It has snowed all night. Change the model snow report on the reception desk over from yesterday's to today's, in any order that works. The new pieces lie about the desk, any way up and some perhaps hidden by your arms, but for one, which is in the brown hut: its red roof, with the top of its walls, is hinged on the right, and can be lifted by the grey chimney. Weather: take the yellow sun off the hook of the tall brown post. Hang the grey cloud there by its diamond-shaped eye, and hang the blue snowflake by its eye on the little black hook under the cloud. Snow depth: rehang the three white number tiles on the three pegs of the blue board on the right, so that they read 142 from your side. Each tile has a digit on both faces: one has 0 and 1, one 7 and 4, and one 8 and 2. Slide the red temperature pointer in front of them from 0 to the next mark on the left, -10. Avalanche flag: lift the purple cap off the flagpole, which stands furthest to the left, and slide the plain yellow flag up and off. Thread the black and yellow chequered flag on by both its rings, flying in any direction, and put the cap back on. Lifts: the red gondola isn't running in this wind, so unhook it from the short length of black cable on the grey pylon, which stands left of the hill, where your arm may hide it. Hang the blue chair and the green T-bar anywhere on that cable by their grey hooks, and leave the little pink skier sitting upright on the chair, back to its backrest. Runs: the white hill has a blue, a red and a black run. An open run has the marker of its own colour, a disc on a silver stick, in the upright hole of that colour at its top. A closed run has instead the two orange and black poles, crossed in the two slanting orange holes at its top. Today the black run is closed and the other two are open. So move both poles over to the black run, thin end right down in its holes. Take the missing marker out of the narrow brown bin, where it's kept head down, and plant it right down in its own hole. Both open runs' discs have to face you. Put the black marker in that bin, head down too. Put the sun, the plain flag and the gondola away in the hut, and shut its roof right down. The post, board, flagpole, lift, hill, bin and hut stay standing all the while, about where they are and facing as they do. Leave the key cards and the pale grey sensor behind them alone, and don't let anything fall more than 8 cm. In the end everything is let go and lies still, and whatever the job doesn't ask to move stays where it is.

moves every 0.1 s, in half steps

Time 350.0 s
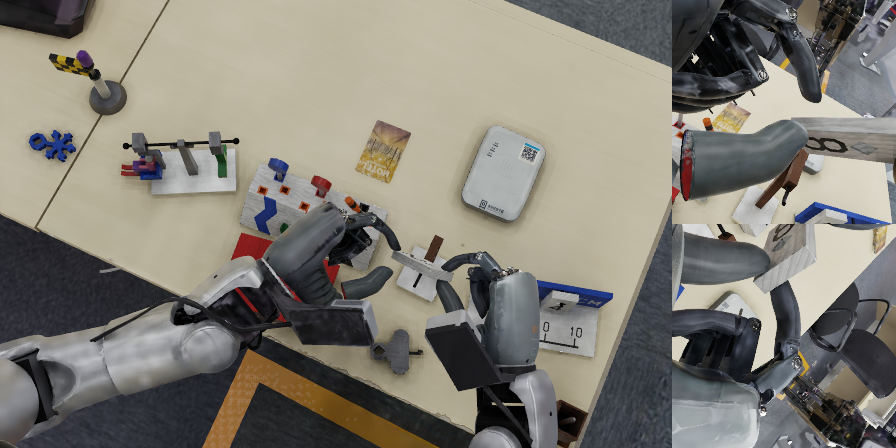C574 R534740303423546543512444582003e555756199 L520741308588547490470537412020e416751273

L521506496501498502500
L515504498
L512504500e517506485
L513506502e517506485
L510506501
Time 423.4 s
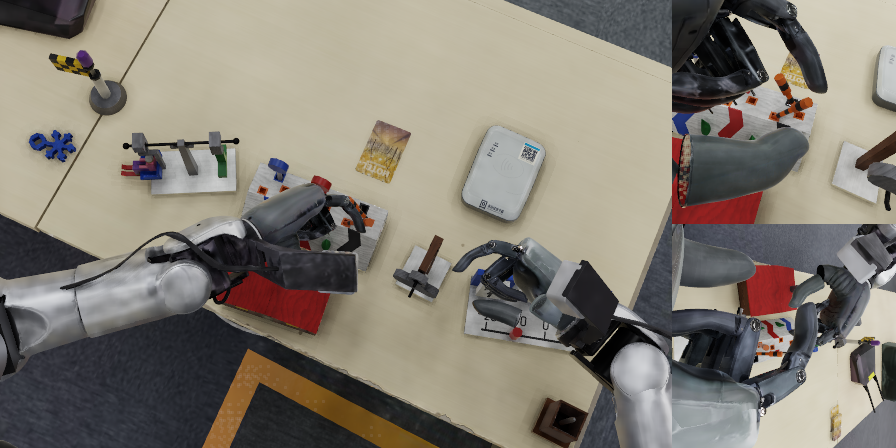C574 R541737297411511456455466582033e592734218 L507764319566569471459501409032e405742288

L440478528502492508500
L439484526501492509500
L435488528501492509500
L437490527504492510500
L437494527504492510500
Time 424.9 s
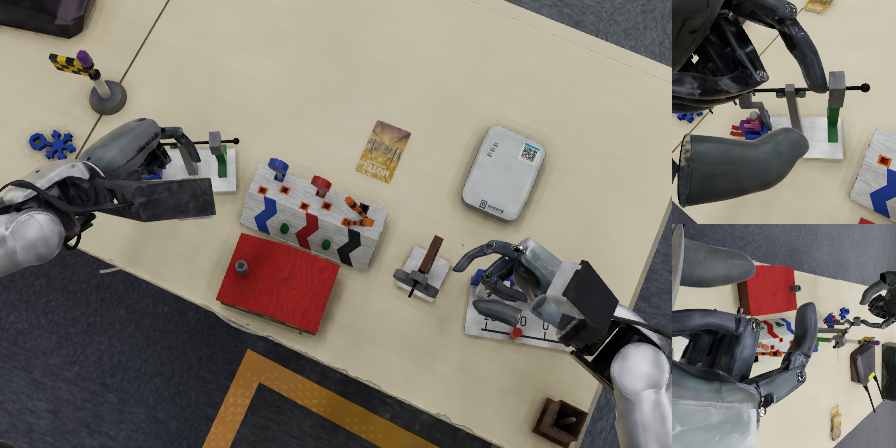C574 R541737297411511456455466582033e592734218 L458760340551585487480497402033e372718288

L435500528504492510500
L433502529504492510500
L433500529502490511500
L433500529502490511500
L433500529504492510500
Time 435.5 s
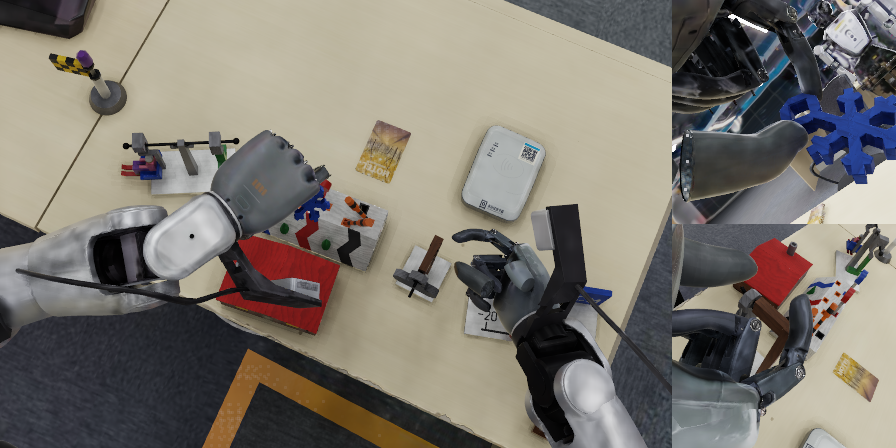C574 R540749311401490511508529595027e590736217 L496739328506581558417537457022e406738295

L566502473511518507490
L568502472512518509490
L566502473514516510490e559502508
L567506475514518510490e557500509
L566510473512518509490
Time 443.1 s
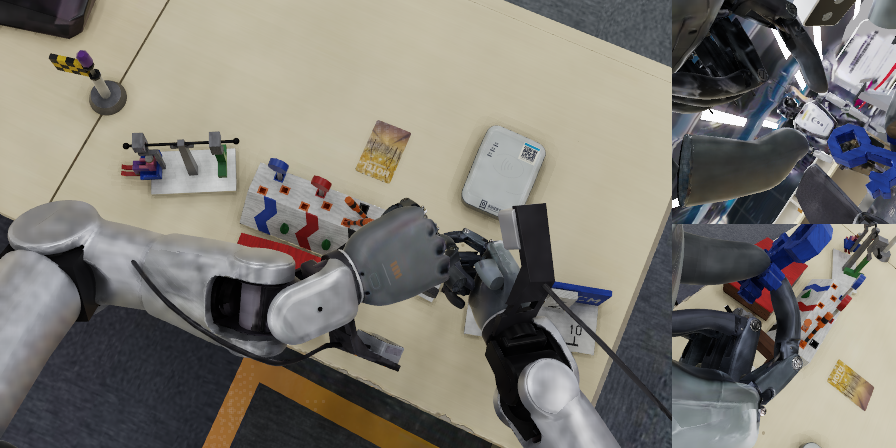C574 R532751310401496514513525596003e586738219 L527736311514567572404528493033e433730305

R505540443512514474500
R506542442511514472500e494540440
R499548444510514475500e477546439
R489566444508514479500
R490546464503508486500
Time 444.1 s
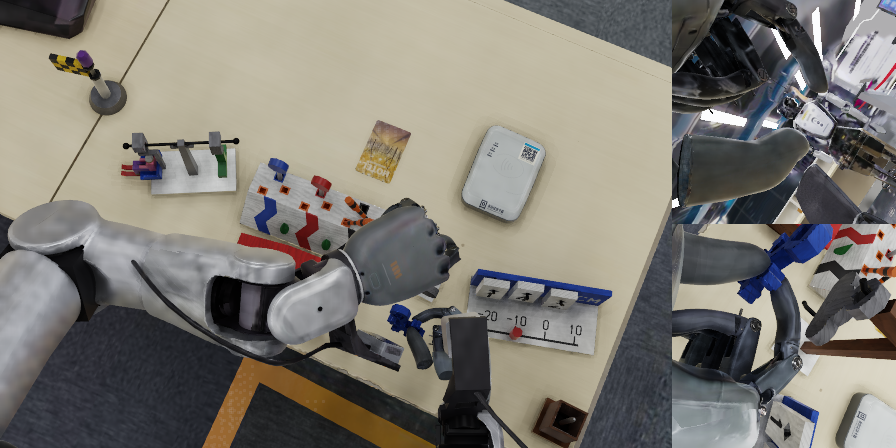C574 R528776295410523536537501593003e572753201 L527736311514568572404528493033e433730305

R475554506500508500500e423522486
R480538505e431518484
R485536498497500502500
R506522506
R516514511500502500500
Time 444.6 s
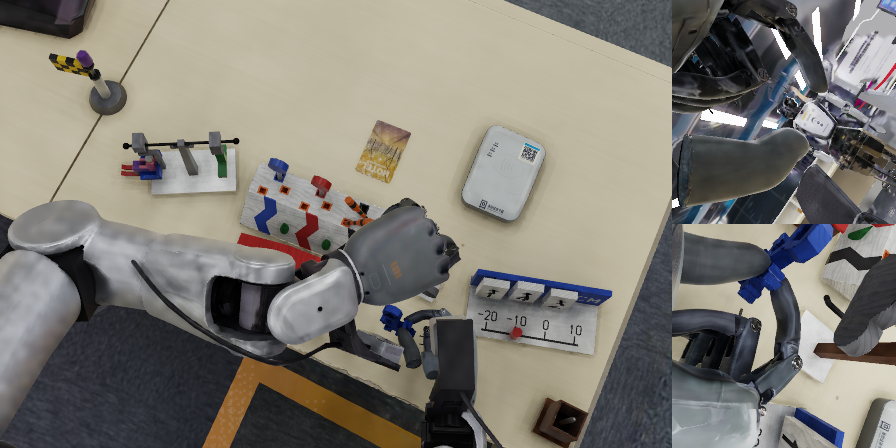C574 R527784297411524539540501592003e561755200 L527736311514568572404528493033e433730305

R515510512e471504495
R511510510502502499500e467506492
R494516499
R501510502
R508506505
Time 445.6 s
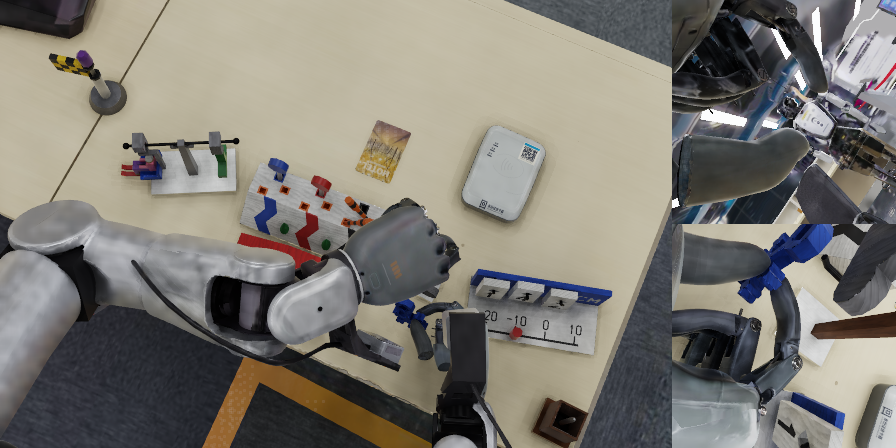C574 R531787299411524540541500591003e556756200 L527736311514568572404528493033e433730305

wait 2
R500502504
R504502510503500501500
R506500513
R507500515
R507500515
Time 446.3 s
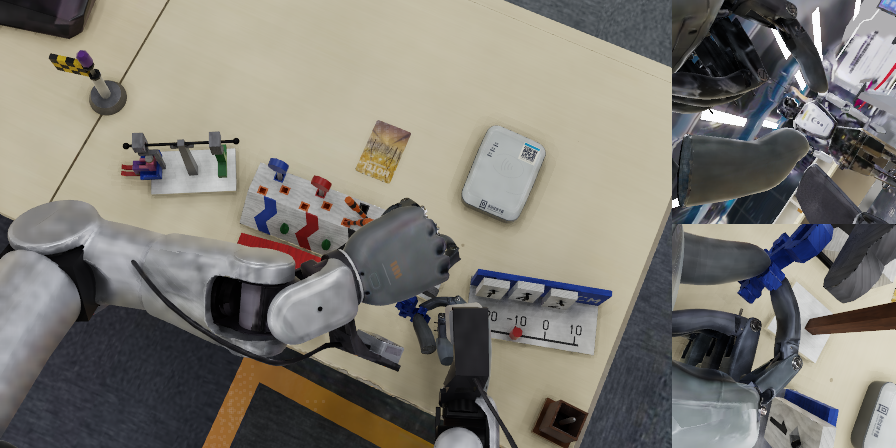C574 R532788302411523540541499591003e555755202 L527736311514568572404528493033e433730305

R506502513
R502500508
R502500508
R505500509
R505500509
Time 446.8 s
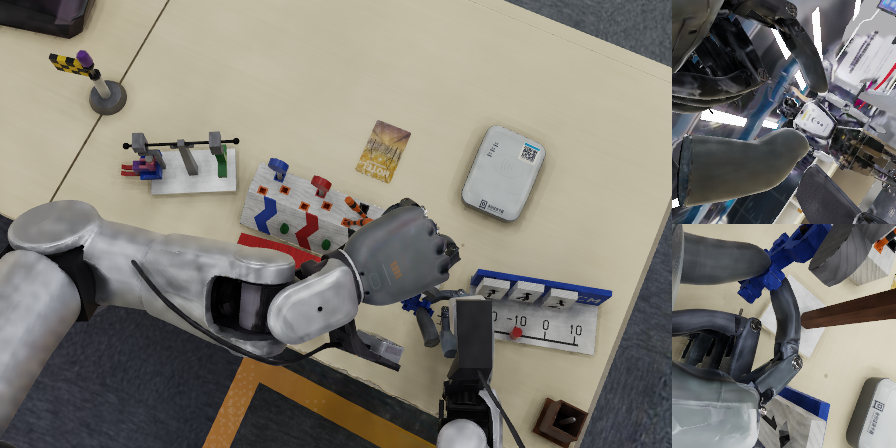C574 R533788304411523540541499591003e555755205 L527736311514568572404528493033e433730305

R504504507
R502506508
R501504506
hold
hold
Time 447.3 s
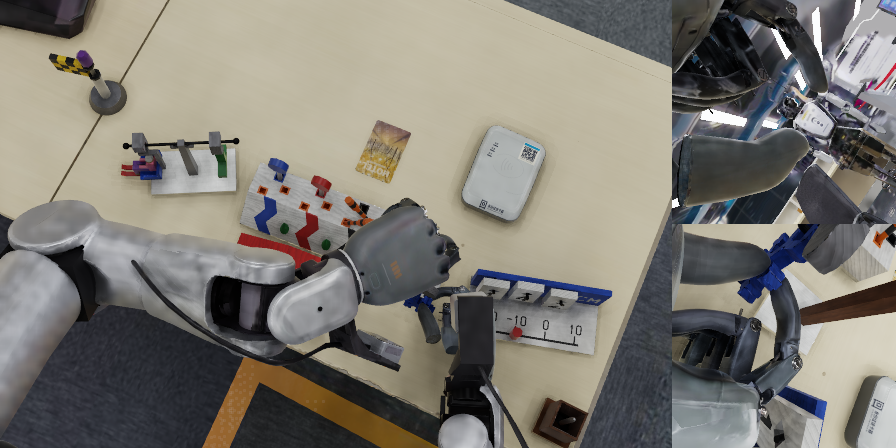C574 R534789305411523540541499591003e555754206 L527736311514568572404528493033e433730305

hold
hold
R500500500500500500514
R500500500500500500512
R500500500500500500507
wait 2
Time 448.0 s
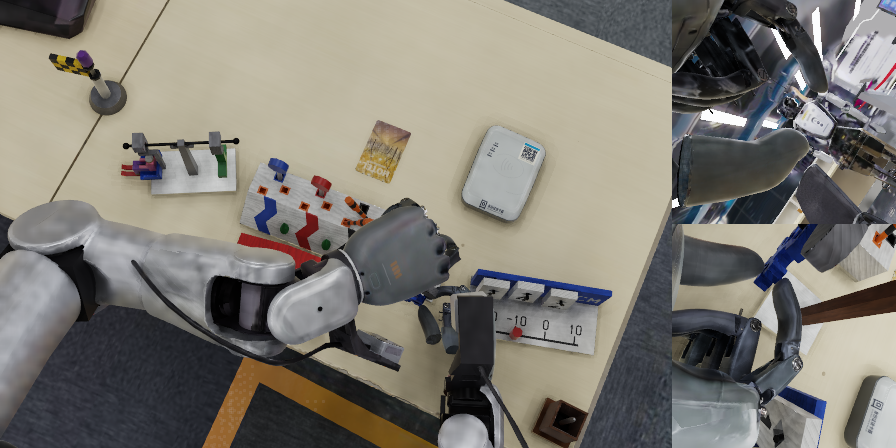C574 R534789305411523540541499591009e555754206 L527736311514568572404528493033e433730305

hold
R498500497500500500508
R496498493500500500508
R508486490500500500505
R520478487
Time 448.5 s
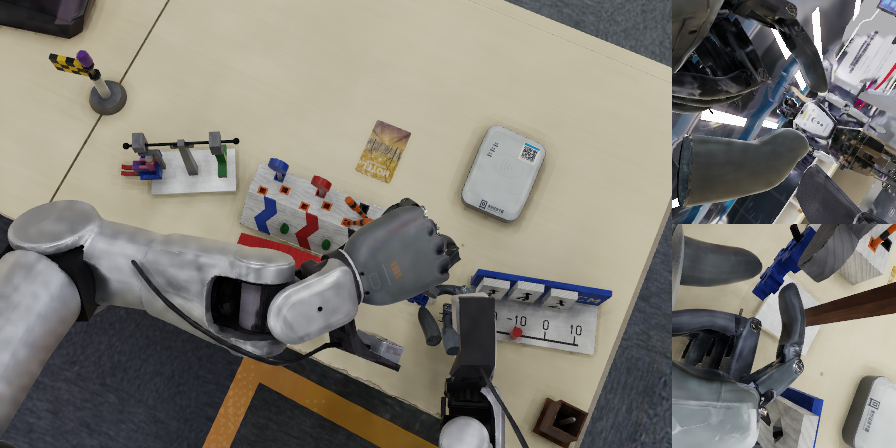C574 R534786304411522540541499591015e556755205 L527736311514568572404528493034e433730305

R528476485
R530478484
R519488488
R509498495
hold
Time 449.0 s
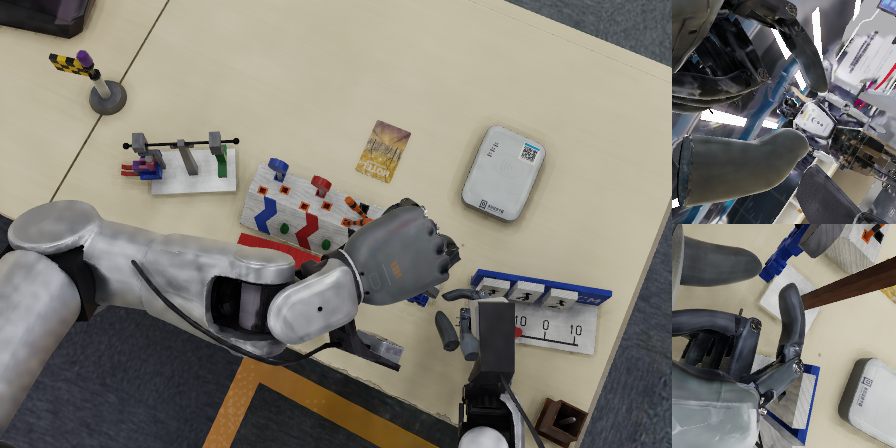C574 R539783302411523540541499591015e561755200 L527736311514568572404528493034e433730304

hold
hold
R517480485498500489513 L478498499493494493494
R533460470497498480513 L455496500489488486494
R542458465499498479507 L449502501486488485500
R543460464499498479500 L449502501486488485500
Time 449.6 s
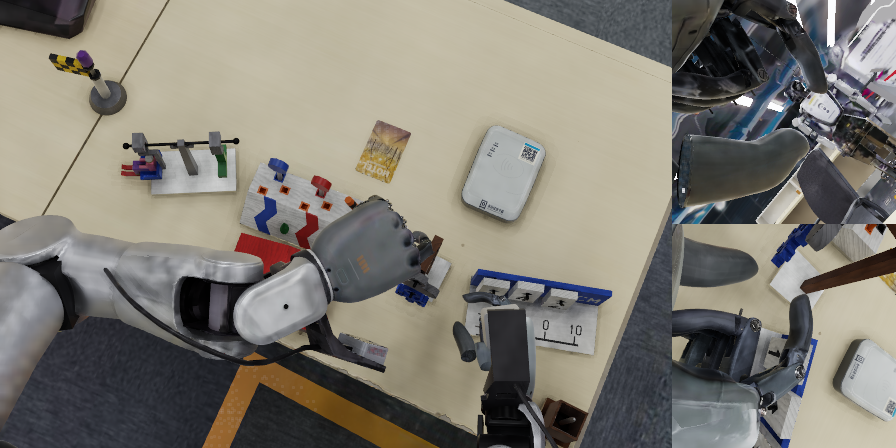C574 R544775297414533539540495592026e568755194 L519735311516571568408536484033e425735301

R542454462499498479500e538496455 L444500501485486483500e449546452
R542456465499498479500e531496459 L448500499486488485500e455546446
R535462465497496480500 L448504499486488485500
R539456464498496478500 L446500500485486483500
R540456466499498479500 L449502501486488485500
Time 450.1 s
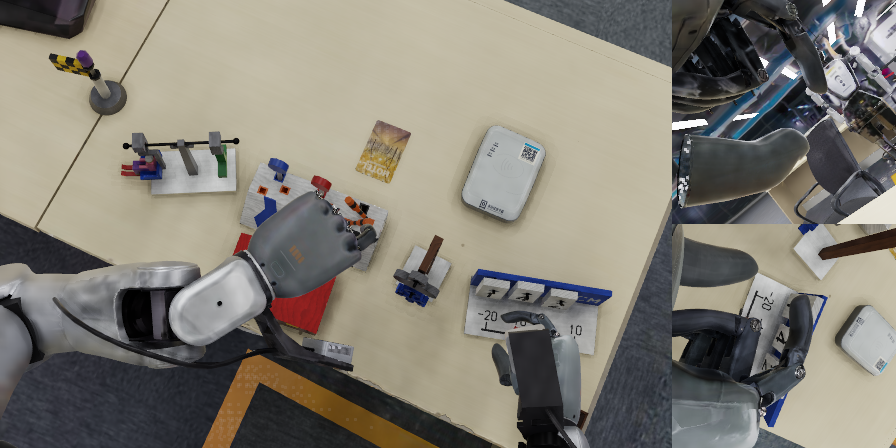C574 R554763289421549536536490593026e579753185 L506733311520576562417547469033e413743290

R542458465499498479500 L449500501488488484500
R545458463500498477500 L444502501485486483500e456528433
R543464464500498477500 L448502499486488485500e465528428
R546470460499496475500e535478462 L445502499485486483500
R551472457498496473500e534474456 L442500501484486482500
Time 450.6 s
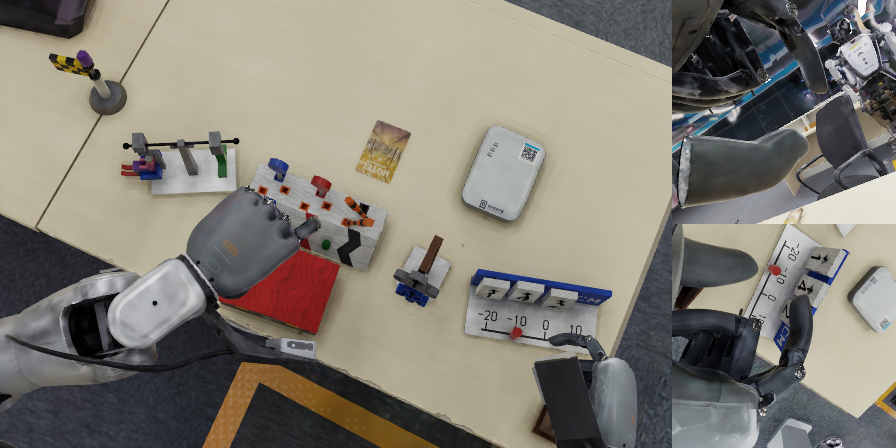C574 R565753280431564534531483594026e589747178 L493732312527579555430555455033e402748275

R537484461496498479500 L452502502487488487500
R541490460497498476500 L447502502486486485500e472510428
R550490455497496472500 L437498501484484482500e471510412
R541494463496498479500 L451502500486488485500
R541502460496498479500e516474457 L451502500486488485500
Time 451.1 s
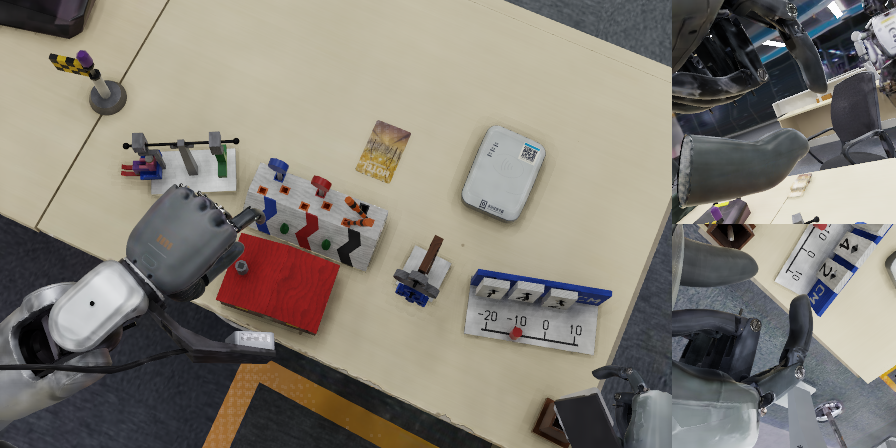C574 R576749270446578532525479594026e598739168 L479731312533581549444558441033e394749260

R549506453498496473500e517466447 L439500500484486482500
R532514461495496480500 L451502500487488487500
R533514463495496480500 L453502501488488488500e489494441
R540508461498496478500 L450498503486488485500e493494436
R540510461498498478500 L450500503486486485500
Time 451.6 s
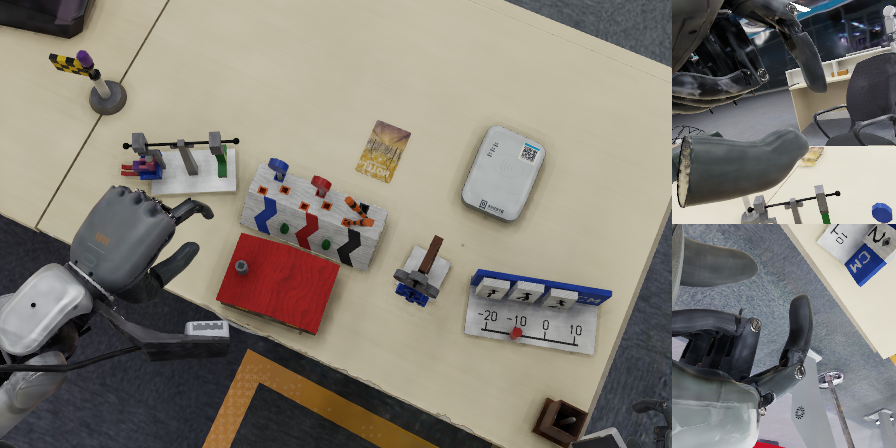C574 R586751261461587529518476595026e602731158 L467730313540581543459557429033e388746246

R521508477497498488500e500486477 L472502501493492493500
R517508482496498490500e495494480 L477502498494494494500
R513510480498498492500 L476500499493494493500
R516510481499500491500 L475502501493494493500
R516508483499500491500 L479502501494494494500
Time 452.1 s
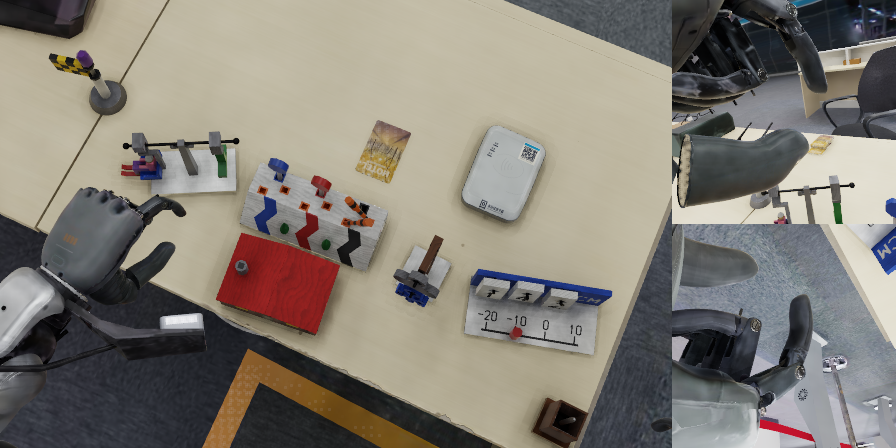C574 R590752257469591528514475596026e603727154 L460730313543581541466556424033e386744239

R512506485498498492500 L484502501495496496500
R512504488499498494500 L488502500496496498500
R509504492e495500491 L488502500496496498500
R509504492500500496500e492504491 L490500499
R504506491 L490500499498498497500
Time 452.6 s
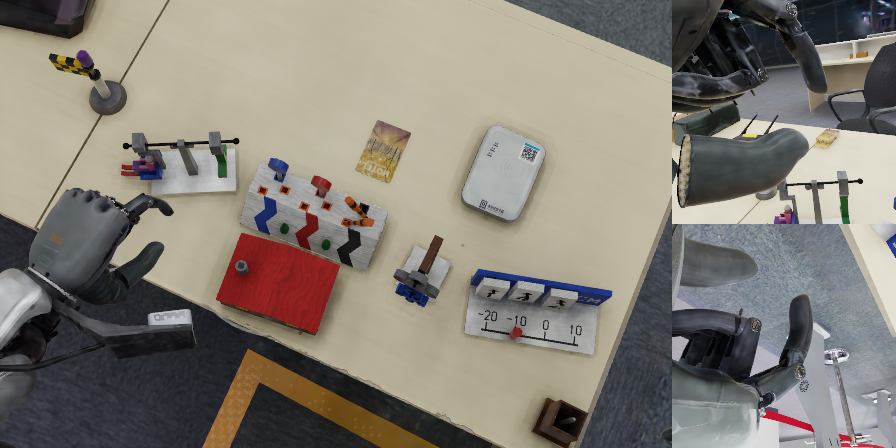C574 R593752254473592528512475596026e603725152 L458730313544580540470555422033e386743237

R506506491498500497500 L490500499497498495500
R506504494 L491502501
R503502498 L496504500
hold
hold
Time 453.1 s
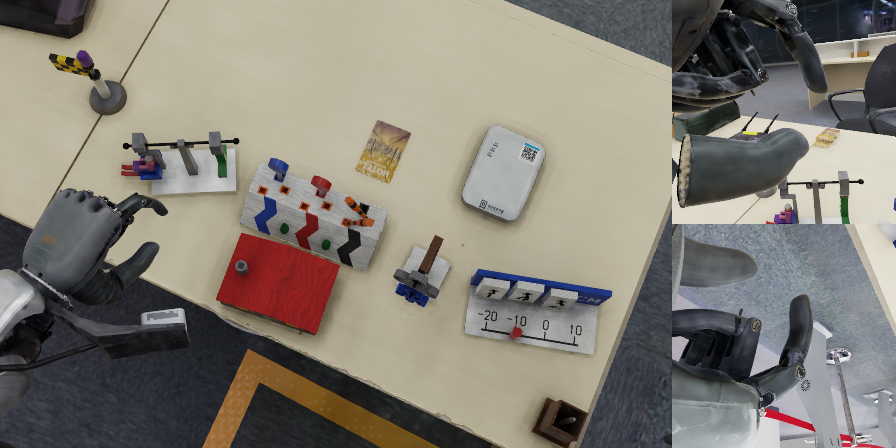C574 R594753254475593527512475596026e603724151 L456730313546580539471555421033e385743235

hold
hold
hold
hold
hold
hold
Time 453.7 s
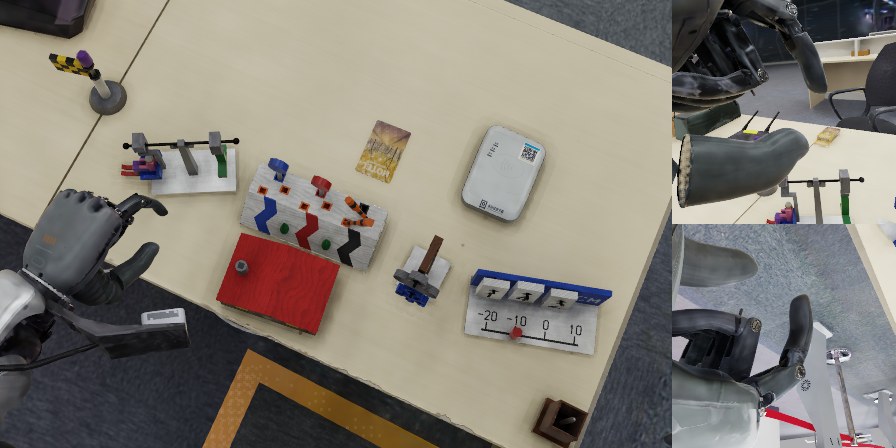C574 R594753254475593527512475596026e603724151 L456730313545580539472555421033e385743235

hold
hold
hold
hold
hold
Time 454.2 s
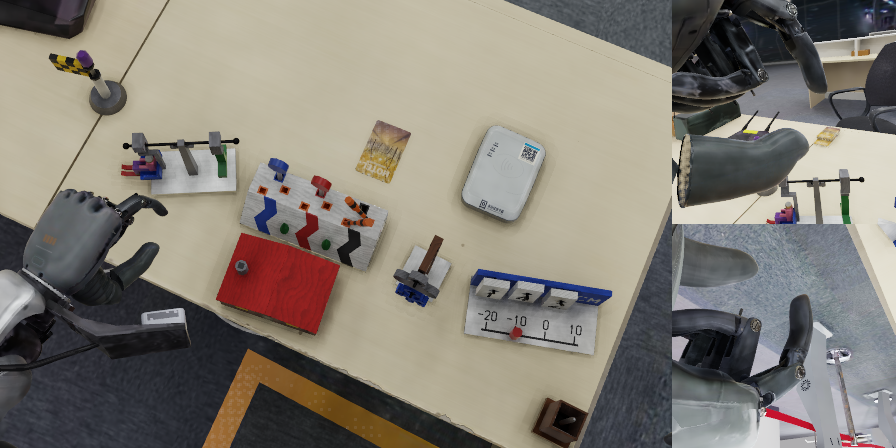C574 R594753254475593527512475596026e603724151 L456730313545580539472554421033e385743235

hold
hold
hold
hold
hold
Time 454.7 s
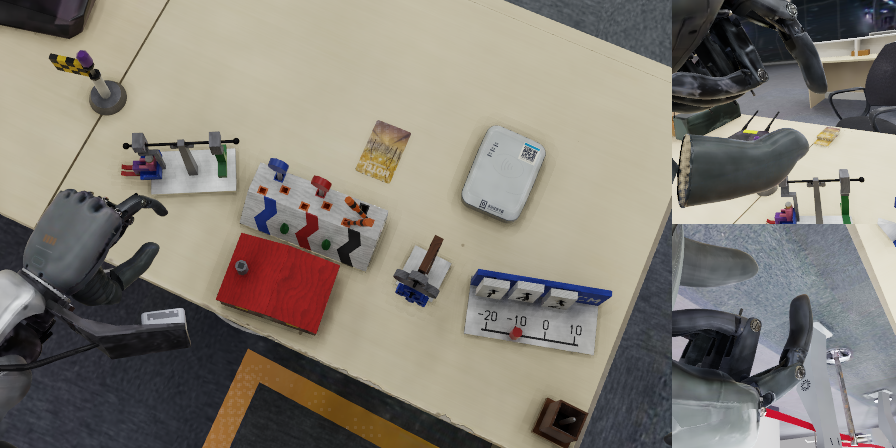C574 R594753254475593527512475596026e603724151 L456730313545580539472554421033e385743235

done
